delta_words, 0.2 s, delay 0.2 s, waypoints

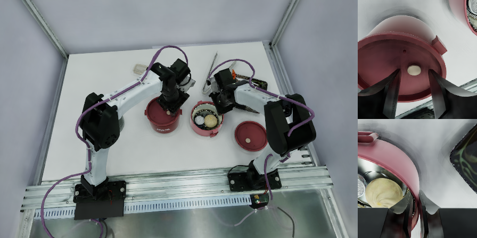R 170 840 471, -14 94 33, 91 -1 41, 11. L -50 777 445, 14 98 16, 76 0 -65, 44. Camera 888, -2 89 46, 100 2 0

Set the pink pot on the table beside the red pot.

R down 10 cw 1 tipright 1 close 11 L up 2 tipaway 1 ccw 1 tipright 1 close 1
